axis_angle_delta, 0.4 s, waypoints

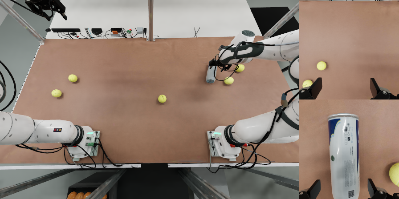R 524 -533 103, 0 0 -100, -32 -95 0, 89. L 572 512 507, 12 -3 -99, 2 -100 3, 89. Camera -52 15 936, 35 1 -94, 0 -100 -1

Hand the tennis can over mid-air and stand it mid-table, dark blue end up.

right position: 0.3 0.1 -7.6; rotation: -0.03 0.81 0.58 0.3
